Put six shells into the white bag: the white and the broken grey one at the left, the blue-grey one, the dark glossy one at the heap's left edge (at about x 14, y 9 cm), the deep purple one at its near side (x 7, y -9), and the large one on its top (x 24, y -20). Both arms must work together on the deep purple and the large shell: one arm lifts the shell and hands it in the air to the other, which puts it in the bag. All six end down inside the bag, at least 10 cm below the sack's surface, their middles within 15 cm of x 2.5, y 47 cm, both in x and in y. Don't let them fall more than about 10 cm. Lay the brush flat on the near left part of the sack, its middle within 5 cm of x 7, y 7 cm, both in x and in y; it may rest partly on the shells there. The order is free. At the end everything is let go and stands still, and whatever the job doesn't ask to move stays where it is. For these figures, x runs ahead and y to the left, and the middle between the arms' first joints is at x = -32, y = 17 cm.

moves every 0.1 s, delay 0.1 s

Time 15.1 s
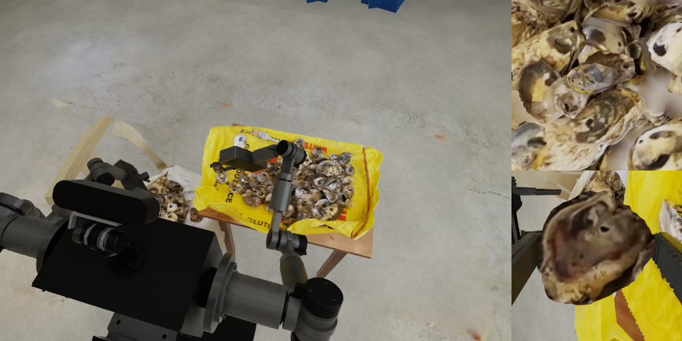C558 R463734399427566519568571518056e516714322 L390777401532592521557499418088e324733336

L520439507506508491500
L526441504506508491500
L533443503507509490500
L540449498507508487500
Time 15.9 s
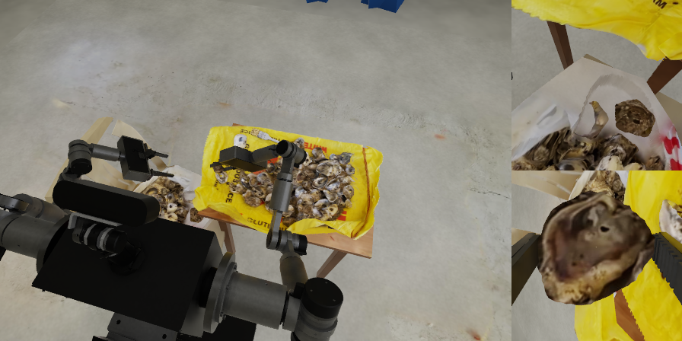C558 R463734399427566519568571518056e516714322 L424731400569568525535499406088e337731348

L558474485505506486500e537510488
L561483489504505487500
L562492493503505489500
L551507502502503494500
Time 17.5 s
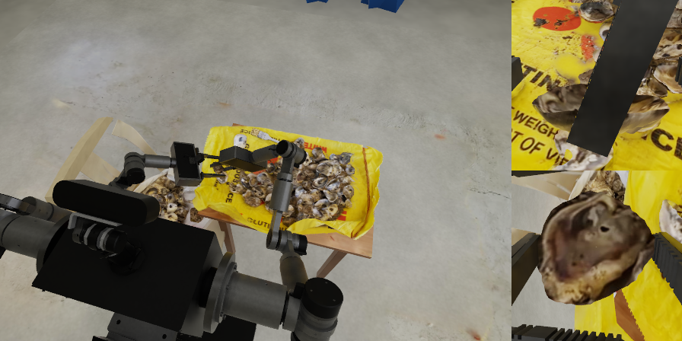C558 R463734399427566519568571518056e516714322 L468734399584550523526500403070e361734341

L500501500500500500460
L500500500500500500460
L500500500499500500460
L500501500499500500460
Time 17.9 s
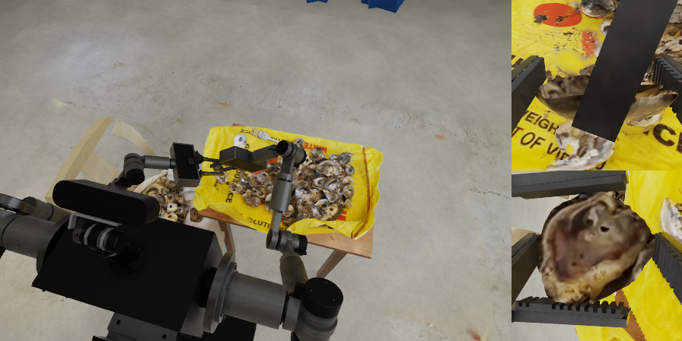C558 R463734399427566518568571518056e516714322 L467734400584550523526500404054e361735341

hold
hold
hold
R500500500500500500532
R500500500500500500532
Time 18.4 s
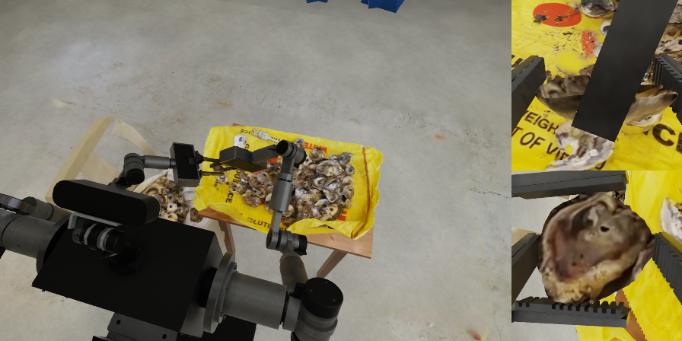C558 R463734399427566518568571518059e516714322 L467734400584550523526500404054e361735341

R500500500500500500525
R500500500500500500512
hold
hold
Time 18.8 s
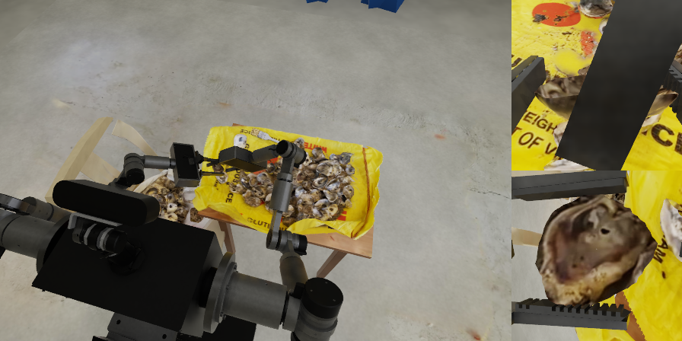C558 R463734399427566519568571518086e516714322 L467734399584550522526499404054e361735341

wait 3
R502498499
R505495499
R512490497
R517486496
R527485497500501498500 L494501499500499502490
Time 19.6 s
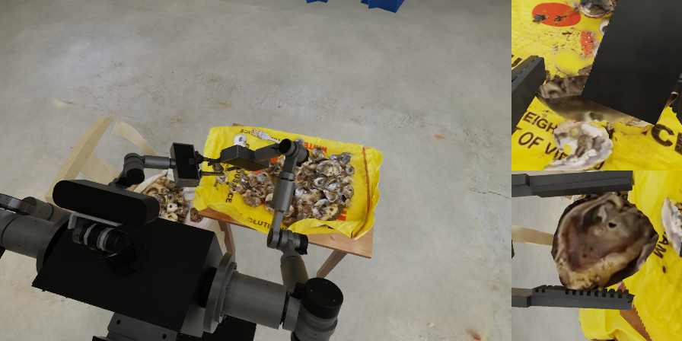C558 R466731398426565518568571519086e517713323 L467734399584550522526499404054e360735341

R535484497500503496500 L488501499499498503490
R543489499500506492500 L475503499498497506490
R548495501499507489500 L463506497497496509490
R549497502499508488500 L450508496496495511490
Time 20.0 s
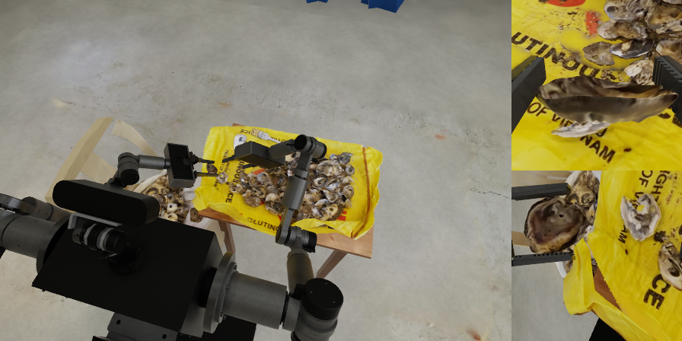C558 R482725397434571522575565514086e524712326 L459735398579556524529499404054e358735341

R549497502500508488500 L442509496495494513490
R549497502500508489500 L439509497495493514490
R549497502500508489500 L439509496495493514490
R549497502500508488500 L439512495494493515490
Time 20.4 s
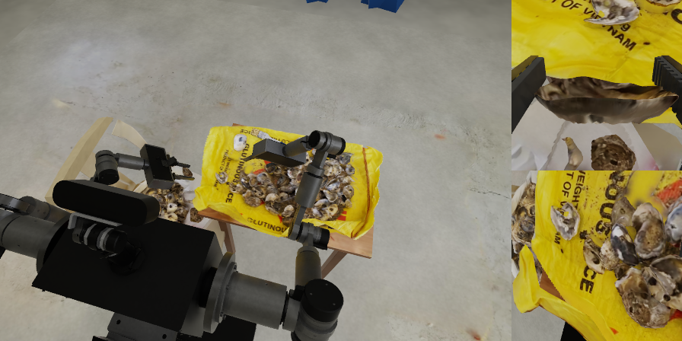C558 R503724398450582529586551504086e533710328 L434739396564572526539498408054e350734344

R549497502500508488500 L440515495494493515490
R549497502500508488500 L445525493494493515490
R549497502499508488500 L449534491494494515490
R549497501499508489500 L459543489495497512490
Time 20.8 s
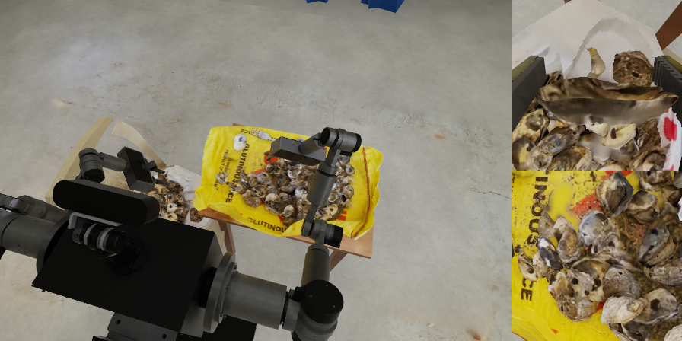C558 R524723399470589534594534493086e542707329 L409748394543587524549500413054e342733345

R549496501500508489500 L468550488495499508490
R549496502500508488500e513494501 L476556486495500507490
R549497502500508488500e511494501 L482559485496500508490
R545497501500508490500 L486559486496500507490e491505471
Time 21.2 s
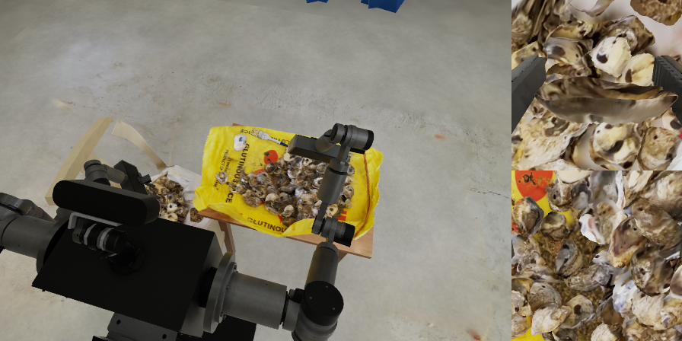C558 R546721400490593535597517482086e550703329 L397770389531593519551501414054e332735334

R544497501500508490500 L488557487496500506490
R535498501500506492500 L491547489497499505490
R527498500499504494500 L494539492498500503490
R518498500499503495500 L497526496
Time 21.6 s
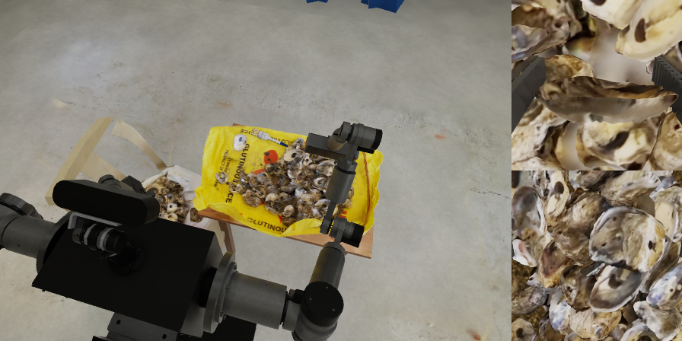C558 R562720400506593535596504472086e555701329 L392793384523596514551501414054e329737324

R511499500500502497500 L499516499
R505500500 L500507500
Re495501501
Re494501501
